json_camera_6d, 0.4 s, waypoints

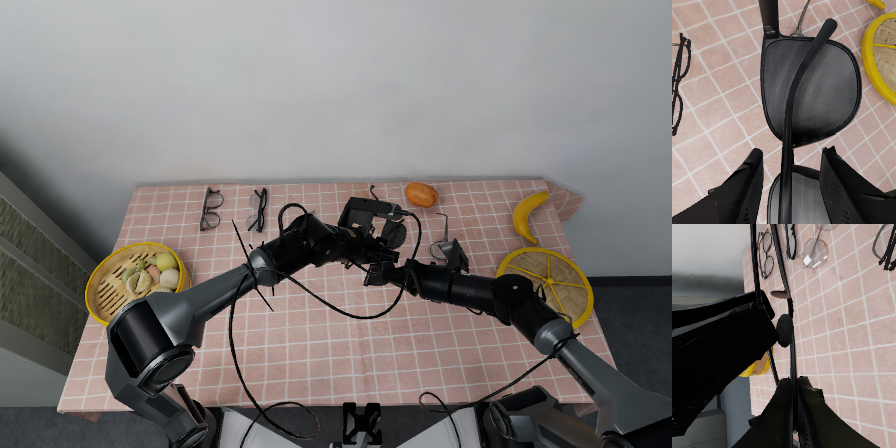R 106 98 780, -78 -9 62, 50 52 69, 2. L 81 52 798, 52 13 84, 82 19 -54, 32. Camera 923, -1 -56 -83
{"right": {"position": [0.106, 0.098, 0.780], "rotation": [0.389, -0.847, 0.363, 0.496, 0.525, 0.692], "gripper": 0.002}, "left": {"position": [0.081, 0.052, 0.798], "rotation": [0.228, -0.974, 0.012, 0.821, 0.186, -0.539], "gripper": 0.032}}

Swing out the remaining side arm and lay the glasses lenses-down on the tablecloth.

{"right": {"position": [0.106, 0.098, 0.780], "rotation": [0.396, -0.841, 0.368, 0.489, 0.533, 0.691], "gripper": 0.000}, "left": {"position": [0.086, 0.055, 0.813], "rotation": [0.234, -0.972, 0.025, 0.828, 0.186, -0.529], "gripper": 0.032}}
